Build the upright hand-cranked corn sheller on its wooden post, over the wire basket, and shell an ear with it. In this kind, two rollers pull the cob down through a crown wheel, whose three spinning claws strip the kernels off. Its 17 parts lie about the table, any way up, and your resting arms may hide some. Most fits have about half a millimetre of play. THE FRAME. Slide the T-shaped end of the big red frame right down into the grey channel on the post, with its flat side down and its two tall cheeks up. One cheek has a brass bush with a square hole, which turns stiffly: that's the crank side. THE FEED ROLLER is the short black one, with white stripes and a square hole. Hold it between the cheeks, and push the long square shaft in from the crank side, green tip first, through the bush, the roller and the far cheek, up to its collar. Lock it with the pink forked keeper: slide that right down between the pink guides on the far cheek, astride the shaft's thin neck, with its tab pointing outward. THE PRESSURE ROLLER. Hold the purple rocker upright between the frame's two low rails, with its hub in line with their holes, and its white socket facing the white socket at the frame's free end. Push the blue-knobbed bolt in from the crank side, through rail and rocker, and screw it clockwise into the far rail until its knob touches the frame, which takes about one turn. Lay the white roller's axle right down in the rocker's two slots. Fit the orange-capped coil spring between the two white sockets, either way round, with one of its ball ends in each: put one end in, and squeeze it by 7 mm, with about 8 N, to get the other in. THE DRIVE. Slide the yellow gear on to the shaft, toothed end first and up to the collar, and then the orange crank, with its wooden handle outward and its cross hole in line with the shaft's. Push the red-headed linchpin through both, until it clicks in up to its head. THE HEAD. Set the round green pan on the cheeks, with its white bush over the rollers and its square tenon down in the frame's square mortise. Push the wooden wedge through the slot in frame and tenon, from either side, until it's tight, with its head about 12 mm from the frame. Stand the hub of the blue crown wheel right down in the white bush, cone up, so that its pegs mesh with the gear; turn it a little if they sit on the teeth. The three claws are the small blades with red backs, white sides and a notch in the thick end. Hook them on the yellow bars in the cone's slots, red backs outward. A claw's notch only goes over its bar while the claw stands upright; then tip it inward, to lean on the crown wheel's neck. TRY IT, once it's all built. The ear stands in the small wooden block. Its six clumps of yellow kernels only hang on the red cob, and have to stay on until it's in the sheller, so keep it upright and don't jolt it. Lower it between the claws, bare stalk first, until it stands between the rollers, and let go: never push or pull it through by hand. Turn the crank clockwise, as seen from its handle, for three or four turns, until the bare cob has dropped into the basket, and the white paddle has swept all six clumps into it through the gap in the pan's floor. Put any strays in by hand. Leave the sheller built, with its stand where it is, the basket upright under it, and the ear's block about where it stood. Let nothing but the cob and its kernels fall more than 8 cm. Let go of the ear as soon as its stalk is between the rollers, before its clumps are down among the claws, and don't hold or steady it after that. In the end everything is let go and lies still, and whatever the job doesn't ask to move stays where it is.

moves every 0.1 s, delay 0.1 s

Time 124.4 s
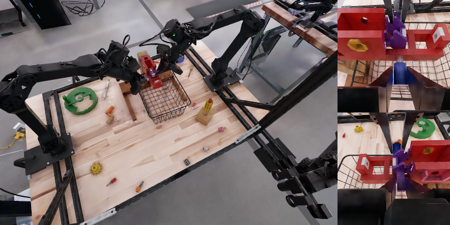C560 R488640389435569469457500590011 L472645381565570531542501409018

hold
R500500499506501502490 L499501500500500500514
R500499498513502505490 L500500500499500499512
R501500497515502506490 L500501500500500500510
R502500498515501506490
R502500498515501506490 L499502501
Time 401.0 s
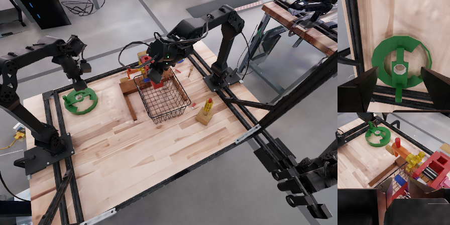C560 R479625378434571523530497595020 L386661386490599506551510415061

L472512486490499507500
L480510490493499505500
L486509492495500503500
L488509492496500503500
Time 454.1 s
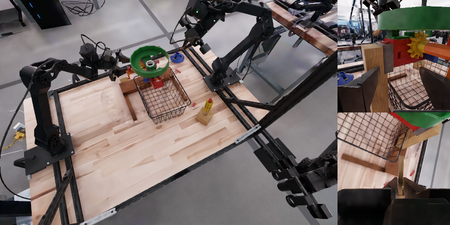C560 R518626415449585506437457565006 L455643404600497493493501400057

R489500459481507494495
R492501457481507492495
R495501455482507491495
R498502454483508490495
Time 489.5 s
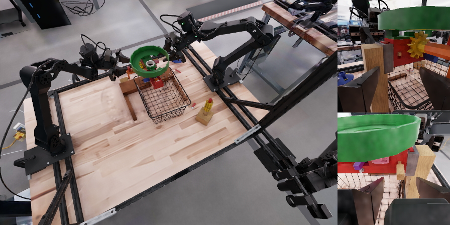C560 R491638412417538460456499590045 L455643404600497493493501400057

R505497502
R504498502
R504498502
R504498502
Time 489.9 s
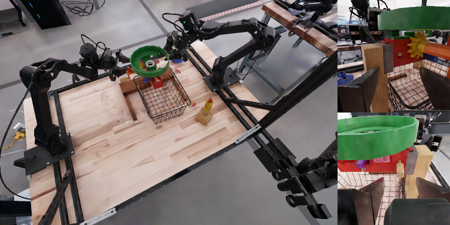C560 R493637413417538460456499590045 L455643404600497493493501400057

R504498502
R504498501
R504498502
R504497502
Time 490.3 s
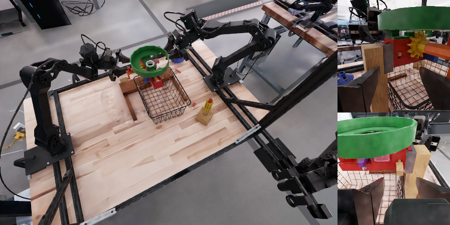C560 R494637414417538460456499590045 L455643404600497493493501400057

R504498502
R504498501
R504498502
R503498502
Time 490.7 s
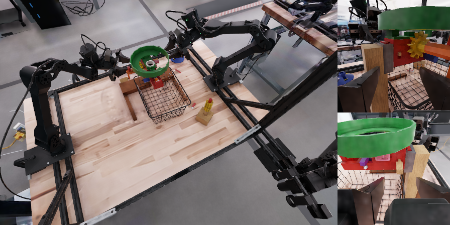C560 R496636415417538459456499590045 L455643404600497493493501400057

R502499501
hold
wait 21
R499502504500503498500
R498511516499510494500
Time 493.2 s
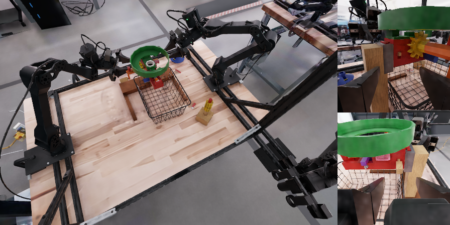C560 R497635415417538459456499590045 L455643404600497493493501400057

R499521532498518490500
R502532549497527486500
R509539559497534483500
R518543563496538481500
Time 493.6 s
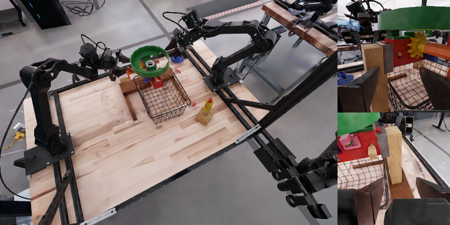C560 R497643426415548477477505597045 L455643404600497493493501400057

R528544564496540480500
R536542559497539482500
R540537551498536483500
R540530541498531486500
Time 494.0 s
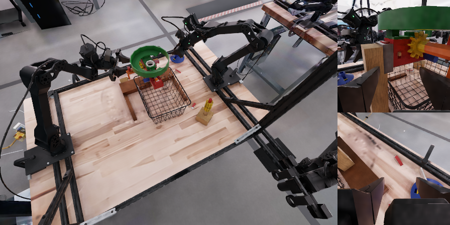C560 R507660451430570518532507595045 L455643404600497493493500400057

R533520529499524490500
R521513517499514494500
R509505507500506497500
R502501501
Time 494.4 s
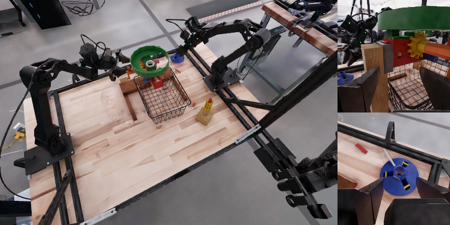C560 R520669464452579538562500578045 L455643404600497493493500400057

hold
hold
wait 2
R496506505
R487519512
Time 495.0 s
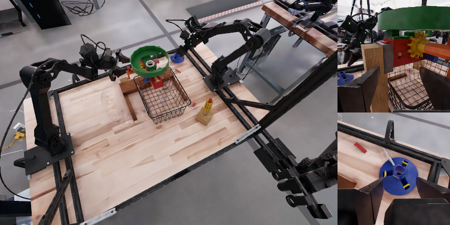C560 R520670464453580538563500578045 L455643404600497493493500400057

R482529516
R486527512
R494513506
R498503501
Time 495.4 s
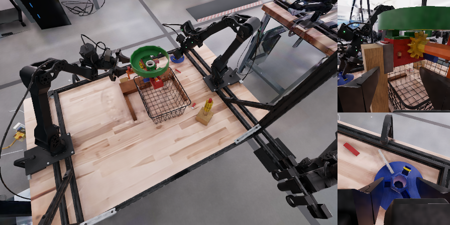C560 R515679469453579538563500578045 L455643404600497493493501400057

hold
hold
hold
hold
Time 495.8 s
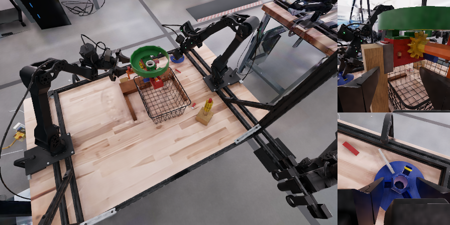C560 R514679469453580538563500578045 L455643404600497493493501400057

R500500501500500501460
R500500500500500500460
R500500500500500500467
R500500500500500500474
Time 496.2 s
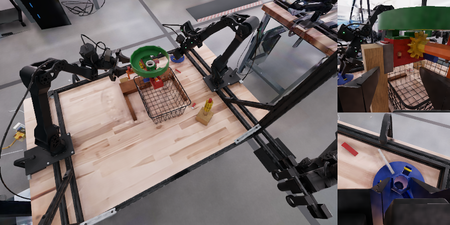C560 R514679469453579538563500578027 L455643404600497493493501400057

R500501499500500500474
R500500500501500500474
hold
hold
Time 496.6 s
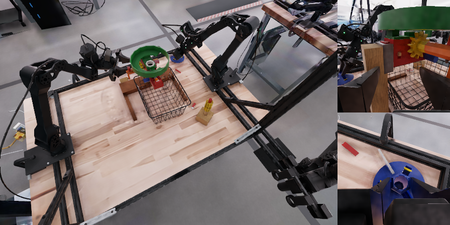C560 R514679469453579539563499578027 L455643404600497493493501400057

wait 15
R500493500
R500479500
R500473500
R500482500
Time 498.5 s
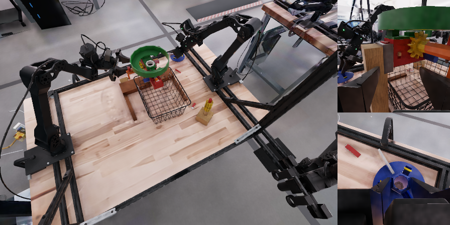C560 R514675469453580538563499578027 L455643404600497493493501400057

R500495500
hold
R499498501
hold
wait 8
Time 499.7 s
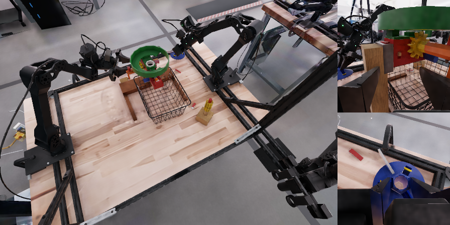C560 R514672469453579539563499578027 L455643404600497493493501400057

R498498500
R492493499500499501490
R484483499501498502490
R476473497502497503490
R469465493503497503490
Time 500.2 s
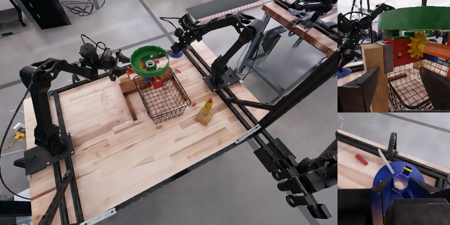C560 R510667468451578539561500579027 L455643404600497493493501400057

R463456488503496505490
R459450481503495506490
R458444474503494507490
R458436466503493509490
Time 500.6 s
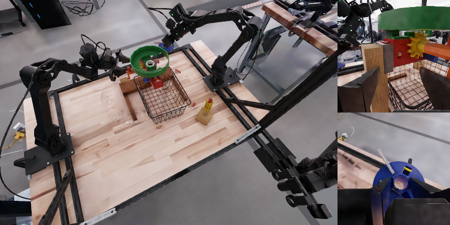C560 R497652464444573539557500582027 L455643404600497493493501400057

R461432460502493510490
R466429453501493510490
R474427447500493511490
R482426443499493512490
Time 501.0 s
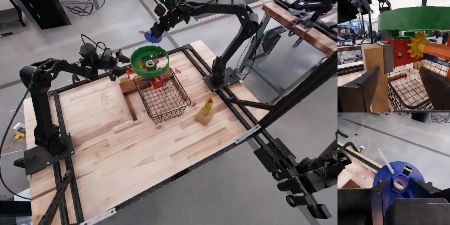C560 R479622446430563534547504588027 L455643404600497493493501400057

R490426440497492513490
R500429442496492512490
R509433444495492512490
R516438448494492511490
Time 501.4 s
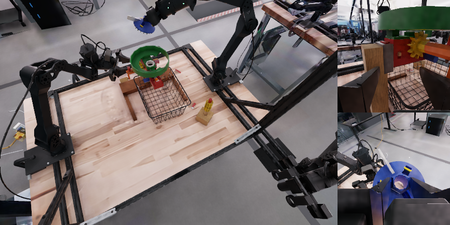C560 R476593422417551524536515592027 L455643404600497493493501400057

R521443455493493511490
R524450461493493510490
R526456468493493509490
R525462475493494508490
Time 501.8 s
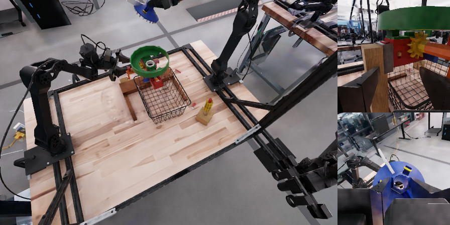C560 R484570404409539511523528593027 L455643404600497493493501400057

R523470481493495506490
R519477486495496505490
R514484491496497503490
R509491494497498502490
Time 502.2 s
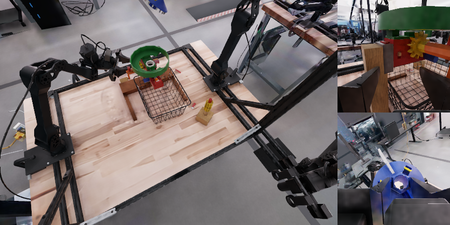C560 R493559397405533502515536592027 L455643404600497493493501400057

R503497498
hold
hold
hold
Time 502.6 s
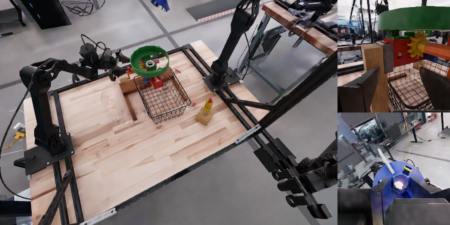C560 R495557396405531501513539591027 L455643404600497493493501400057

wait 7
R491516495503500495490
R470556487510500482490
R454602483518500467490
R456629488520499458490
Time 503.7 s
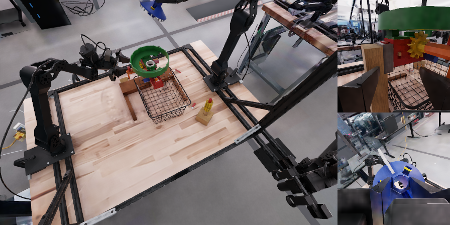C560 R488571394411545504519528594027 L455643404600497493493501400057

R472625496518500459490
R489584503511500472490
R498536502505500488490
R500506501
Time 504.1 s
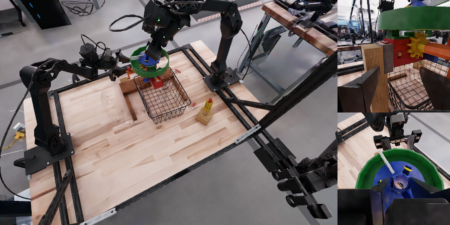C560 R479613392441579517524497597027 L455643404600497493493501400057

hold
hold
hold
hold
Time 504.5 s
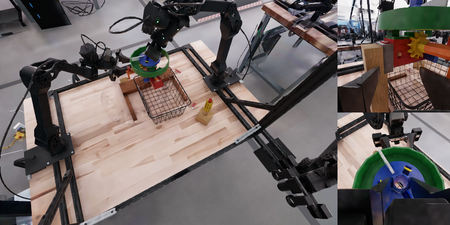C560 R479614392442579518524496597027 L455643404600497493493501400057

hold
R500501500
R501503499
R500504500
R500505500
R500504500
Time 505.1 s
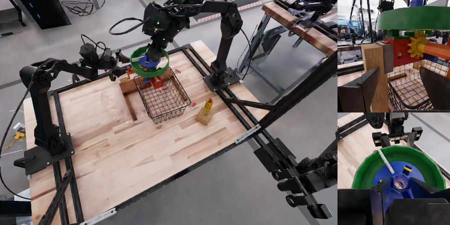C560 R479615392441579517524496597027 L455643404600497493493501400057

hold
hold
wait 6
R500502500
R500503500
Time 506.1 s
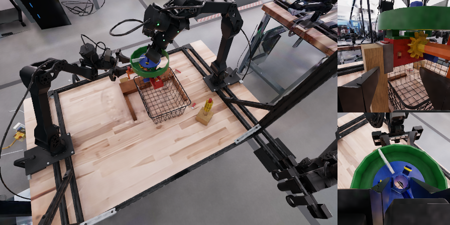C560 R479615392442579518524496597027 L455643404600497493493501400057

R499504501
R499504500
R500505500
R500504500
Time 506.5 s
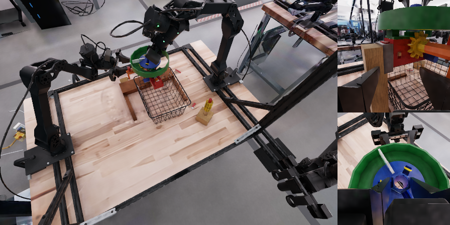C560 R479617392441579518524496597027 L455643404600497493493501400057

R500503500
hold
hold
hold
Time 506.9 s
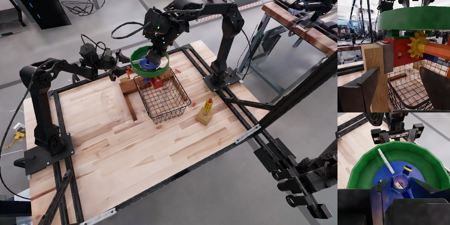C560 R479618392441579517524496597027 L455643404600497493493501400057

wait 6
R500502500
R500504500
R500504500
R500504500
R500505500
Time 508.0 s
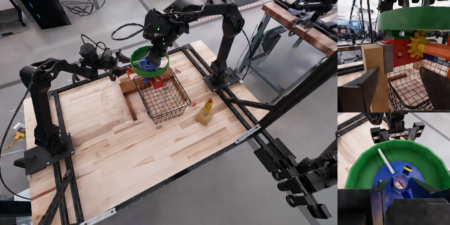C560 R479619392441579517524496597027 L455643404600497493493501400057

R500505500
R499502500
R500502500
hold
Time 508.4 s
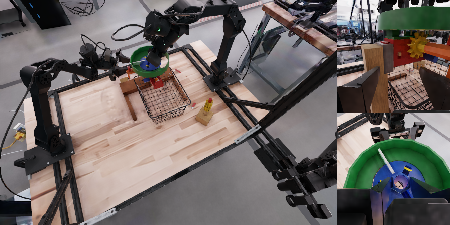C560 R479620392441579517524497597027 L455643404600497493493501400057

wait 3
R500501500499500500514
R500501500499500500510
R500501501500500500508
hold
hold
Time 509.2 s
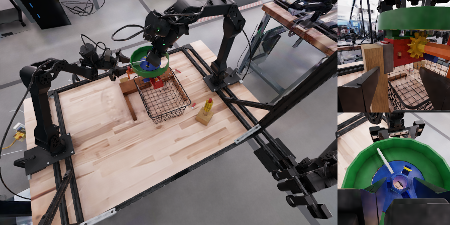C560 R479621393441579517524497597037 L455643404600497493493501400057

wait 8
R503495499
R507490497
R510488497
R510487498
R509488498
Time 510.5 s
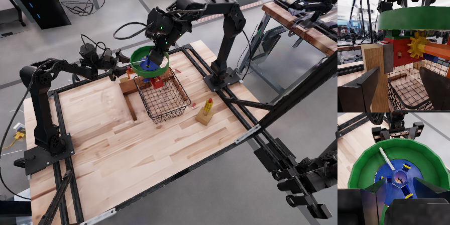C560 R481617391441579517524497597037 L455643404600497493493501400057

R505493499
R502498500
R500500500
hold
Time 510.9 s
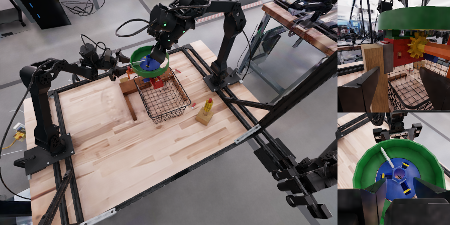C560 R483615391441579517524497597037 L455643404600497493493501400057

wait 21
R501500500500501500500
R503500499498502500500
R504500498495503500500
R506500498492504500500
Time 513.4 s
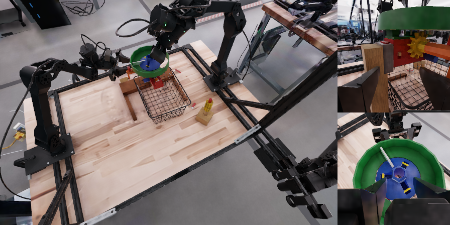C560 R483615391441579517525497597037 L455643404600497493493501400057

R509500497490506500500
R511500496488508500500
R513500495486509500500
R515500494485510499500
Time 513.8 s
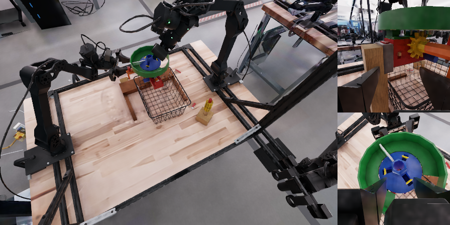C560 R487614390443581511535512593037 L455643404600497493493501400057

R517500493483511499500
R519500494482513498500
R520500493481514497500
R520500493480514497500
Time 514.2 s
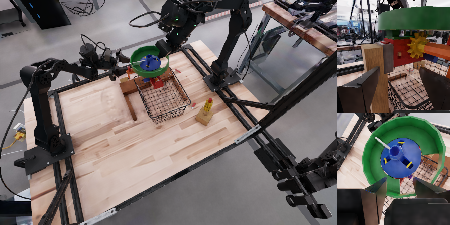C560 R493614388445583503548529583037 L455643404600497493493501400057

R522500492479515496500
R523500493478516495500
R524500493478516494500
R525500492478516493500
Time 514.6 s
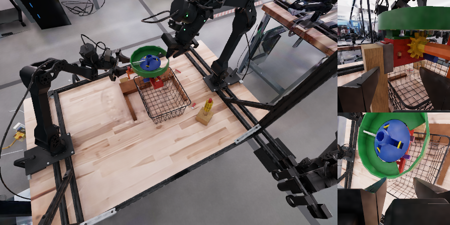C560 R503614385449586490568547556037 L455643404600497493493501400057

R526501493479517491500
R526501493480517491500
R525501494480517490500
R525500494480516489500
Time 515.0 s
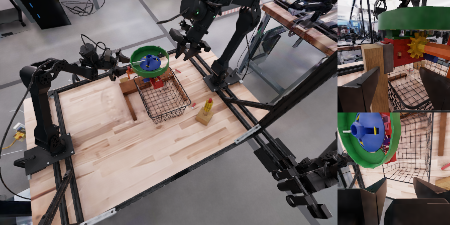C560 R514614382455586477584550524037 L455643404600497493493501400057

R525501495481516488500
R525500494482516488500
R523500495483515488500
R522501496484515488500
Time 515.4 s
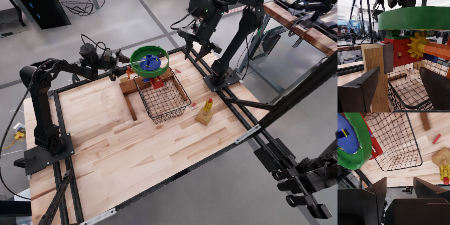C560 R522614380461586467592539496037 L455643404600497493493501400057

R521501497486514488500
R520500496487512489500
R519500497488511489500
R517501498490510490500
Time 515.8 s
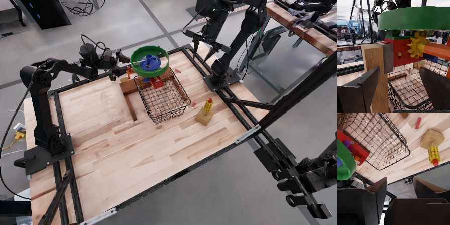C560 R532614379468584457593519468037 L455643404600497493493501400058

R514500498491508491500
R512500498493507492500
R510500499494506494500
R507500499496504496500
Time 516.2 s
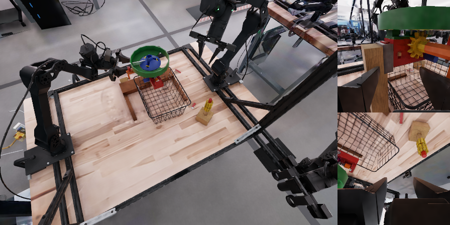C560 R537614379473583451590504457037 L455643404600497493493501400058

R504500500498502497500
R502500499
hold
hold
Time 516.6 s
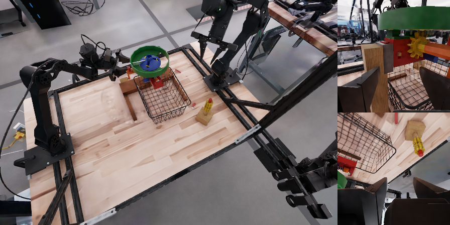C560 R539615379474583450589500454037 L455643404600497493493501400058

hold
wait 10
R499502500
R496506498
R494514496
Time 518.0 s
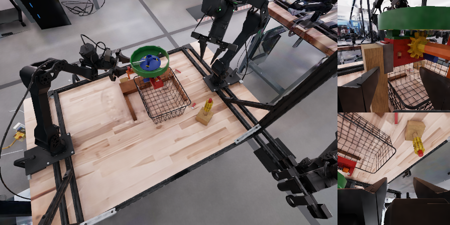C560 R538615378474583450589500454037 L455643404600497493493501400058

R492523494
R491531494
R490537493
R490542494
